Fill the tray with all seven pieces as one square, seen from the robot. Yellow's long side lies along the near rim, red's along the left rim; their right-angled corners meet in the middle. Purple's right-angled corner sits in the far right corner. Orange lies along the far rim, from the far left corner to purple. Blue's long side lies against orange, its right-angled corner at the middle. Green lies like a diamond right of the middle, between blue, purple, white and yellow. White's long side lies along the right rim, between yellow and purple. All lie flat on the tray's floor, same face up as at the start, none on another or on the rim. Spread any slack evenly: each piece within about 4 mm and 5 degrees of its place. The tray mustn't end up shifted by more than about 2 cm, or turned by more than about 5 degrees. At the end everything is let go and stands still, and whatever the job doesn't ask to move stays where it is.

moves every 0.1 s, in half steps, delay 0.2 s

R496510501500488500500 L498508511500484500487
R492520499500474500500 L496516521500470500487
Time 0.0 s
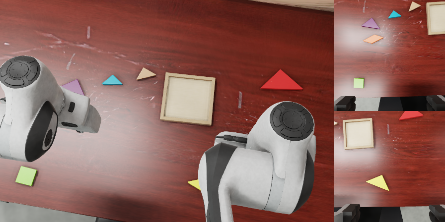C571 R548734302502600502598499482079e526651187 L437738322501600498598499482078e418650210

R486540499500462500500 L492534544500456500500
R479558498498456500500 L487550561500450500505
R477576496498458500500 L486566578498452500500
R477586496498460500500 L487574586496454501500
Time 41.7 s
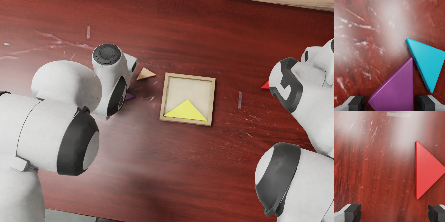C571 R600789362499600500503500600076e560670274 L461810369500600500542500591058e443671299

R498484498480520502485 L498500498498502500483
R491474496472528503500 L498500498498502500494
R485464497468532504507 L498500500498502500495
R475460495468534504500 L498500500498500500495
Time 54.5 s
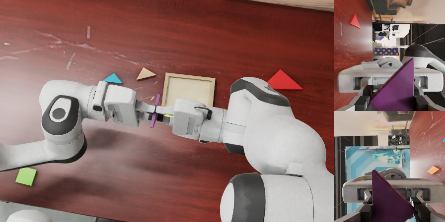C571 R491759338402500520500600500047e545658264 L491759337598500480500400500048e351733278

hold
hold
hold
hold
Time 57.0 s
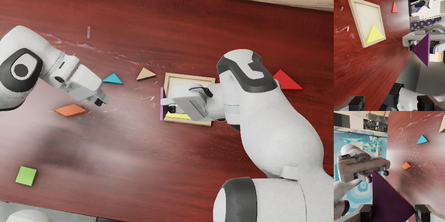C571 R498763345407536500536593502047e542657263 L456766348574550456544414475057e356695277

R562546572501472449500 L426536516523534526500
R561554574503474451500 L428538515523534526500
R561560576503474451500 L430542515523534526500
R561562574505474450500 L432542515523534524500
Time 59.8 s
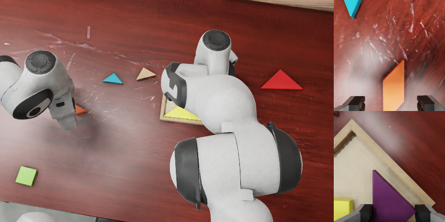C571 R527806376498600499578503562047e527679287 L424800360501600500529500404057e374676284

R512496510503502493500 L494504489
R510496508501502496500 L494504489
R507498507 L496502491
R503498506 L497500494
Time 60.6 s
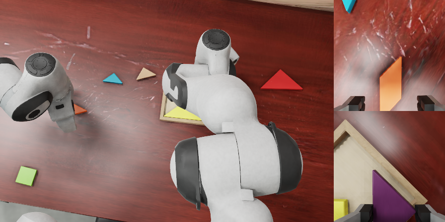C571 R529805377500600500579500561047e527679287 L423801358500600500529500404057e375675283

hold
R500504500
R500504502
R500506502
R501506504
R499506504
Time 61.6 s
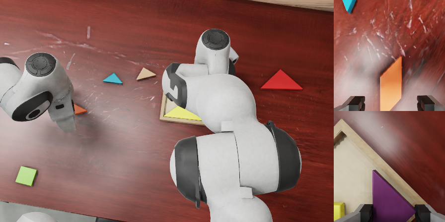C571 R529806378500600500579500561047e527680288 L423801358499600500529500404057e375675283

R500508502
R500506502
R500506502
hold
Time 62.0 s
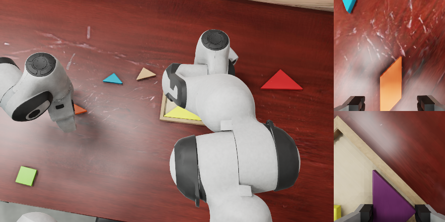C571 R529808378500600500579500562047e527681288 L423801358499600500529500404057e375675283

hold
hold
hold
hold
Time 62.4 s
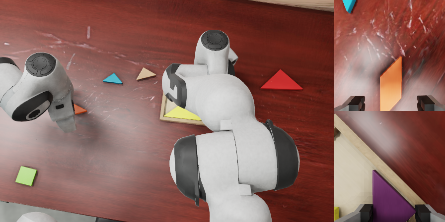C571 R529809378500600499579500562047e527682289 L423801358499600500529500404057e375675283

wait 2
R502500502
R505500503
R505500503
R503502504
R503502504
R501502504
hold
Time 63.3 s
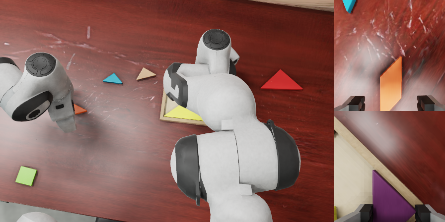C571 R530808378500600500579500561047e527682289 L423801358499600500529500404057e375675283

hold
hold
hold
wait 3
R500500500498498498514 L498508502500500500494
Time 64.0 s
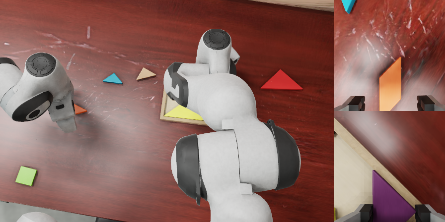C571 R530809379500600500579500561047e528682289 L423801358500600500529500404057e375675283

R500500500498498498510 L500516502500502500494
R500500500498498498507 L500526502
L502532502500502500505
R506484499500494500500 L505534503
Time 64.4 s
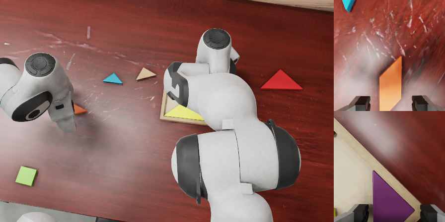C571 R530809379500600500579500561058e528683289 L423802358500600500530500404049e374676284

R510468498500486500500 L505532505502502500500
R537456501500474500500 L505526507
R561444501500466500500 L503520507
R558448497500472500500 L501514508
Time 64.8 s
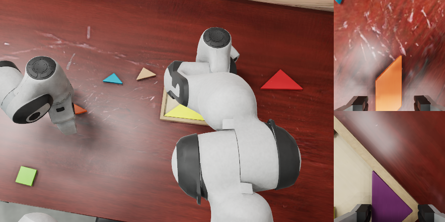C571 R530808380501600500576500565054e528682289 L423806358501600499529499404051e373678286

R568454495500474502500 L501510508
R574462494498474502500 L501506508
R580468495498470502500 L501506506
R560476495498478500500 L501504506
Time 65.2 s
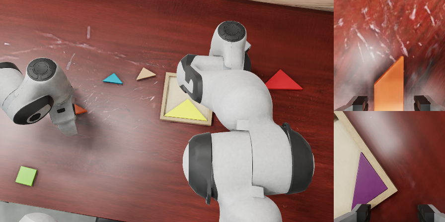C571 R540803381501600500565499576054e533680288 L423808358502600499529498404051e372680287

R562480497500478500500 L501504506
R565482498500476500500 L501504506
R573482501500472502500 L501504506
R559486501500478502500 L503504506
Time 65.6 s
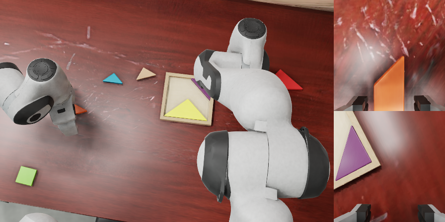C571 R552800381501600500555500583054e539680287 L423809358502600499529498404051e372681287

R565490502500478502500 L503502506
R570494505500474502500 L503502506
R579498508498470502500 L501502504
R558502507498478500500
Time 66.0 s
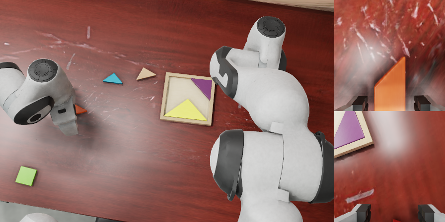C571 R563799382501600500544500590054e545680287 L423809358501600500529499404051e373681288

R563506509500476500500
R559510511500474500500
R557510512500472502500
R555510510500472502500
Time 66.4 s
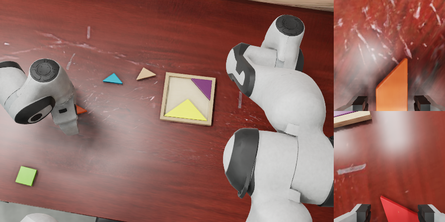C571 R575798382501600500532500595054e550682287 L423810359500600500528500404051e373681288

R547510510500472502500
R536508510500476502500
R526506509500478502500
R516504509500484500500
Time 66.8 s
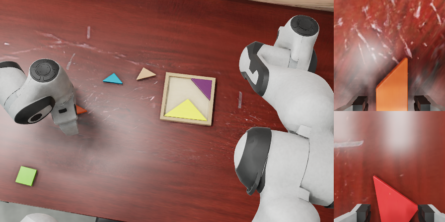C571 R584800383501600500518500598054e555685287 L423810359500600500529500404051e373681288

R512506508500486500500
R511506506500488500500
R511508504500488502500
R513508504500488502500
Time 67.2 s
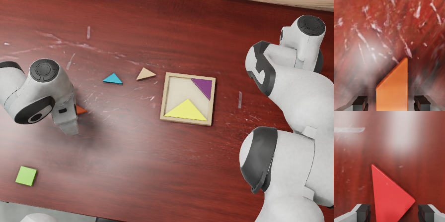C571 R588801384501600500509500600054e558687287 L423810359500600500529500404051e373681288

R511506504500490502500
R505504503500494500500
R501502504
R494500503
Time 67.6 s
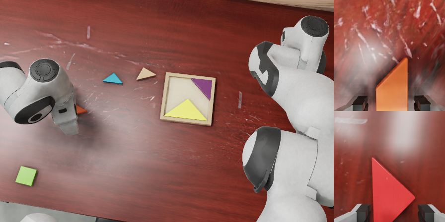C571 R590802384501600500504500600054e559688287 L423810359500600500529500404051e373681288

R494500503
R494500503
R494500503
R496500503
hold
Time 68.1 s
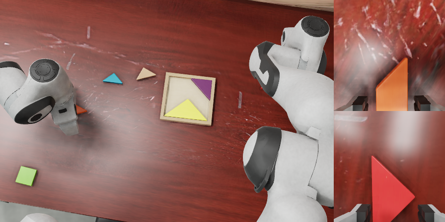C571 R590802384501600500503500600054e559688288 L423810359500600500529500404051e373681288

hold
hold
hold
R500508500500500502524
R500516500500500502524
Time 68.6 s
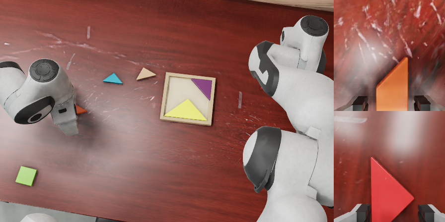C571 R590802384501600500503500600054e559689288 L423810359500600500529500404051e373681288

R500526500500500502514
R502530500
R502524502
R503522504
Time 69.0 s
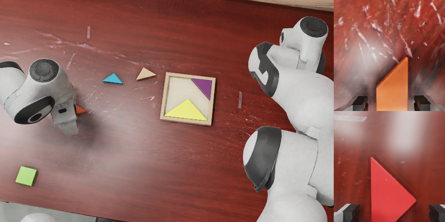C571 R590804384500600499503501600079e560690288 L423810359500600500529500404051e373681288

R503518504
R503514506
R503514506
R503516506
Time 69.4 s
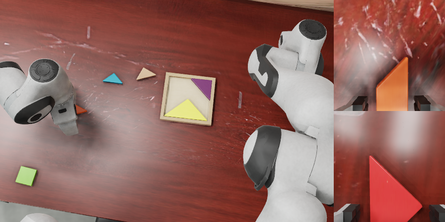C571 R590807383500600498503502600079e560692289 L423810359500600500529500404051e373681288

R503514506
R503514506
R503510506
R503508506
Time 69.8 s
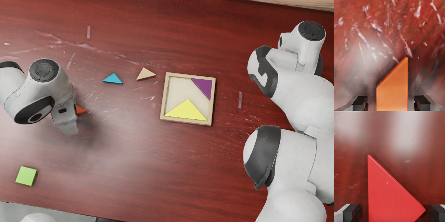C571 R590809383499600498503502600079e560693289 L423810359500600500529500404051e373681288

R503506506
R503504506
R503502506
R503502506
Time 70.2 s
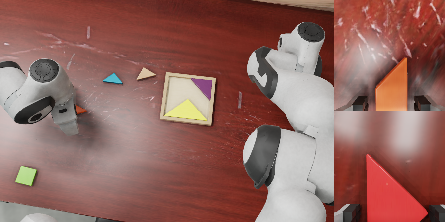C571 R590810383499600498503502600079e561694290 L423810359500600500529500404051e373681288

R503502506
R501502504
hold
hold
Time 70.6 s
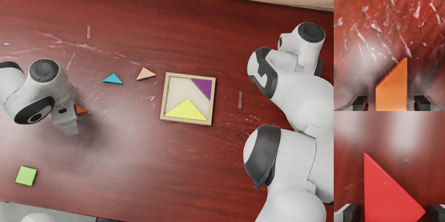C571 R590810384500600499503501600079e561694290 L423810358500600500529500404051e373681288

hold
hold
hold
R499498496498500500482
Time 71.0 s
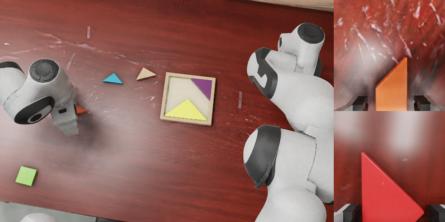C571 R590811384500600500503500600079e561694290 L423810358500600500529500404051e373681288

R499498496498500500482
R499498496498500500494
R499500496498500500494
R499500496498500500494
R499500496498500500504
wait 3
R497482496
R495466497
R480448493500514500500
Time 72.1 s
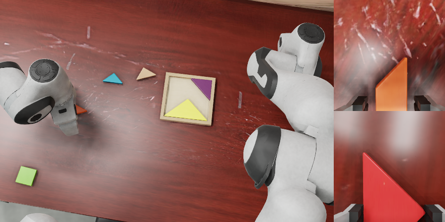C571 R590811384500600500503500600067e561694290 L423810358500600500529500404051e373681288

R466434492500530500500
R439430487500544500500
R417434481500550502500
R423450482500540502500
